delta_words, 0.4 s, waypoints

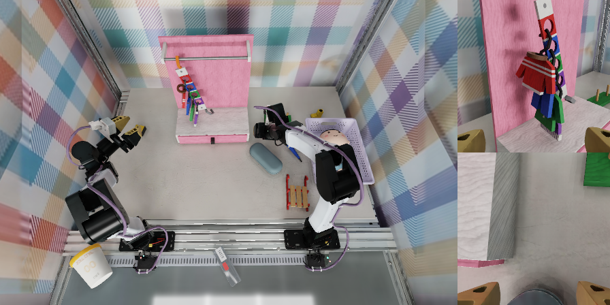R 141 850 589, -23 80 56, 97 22 9, 43. L -338 676 503, 63 -9 77, 77 -1 -64, 57. Camera 954, 0 87 50, 100 1 0

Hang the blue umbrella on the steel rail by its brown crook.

R right 86 up 5 near 16 tipnear 8 ccw 17 tipright 23 open 1 L right 0 close 1
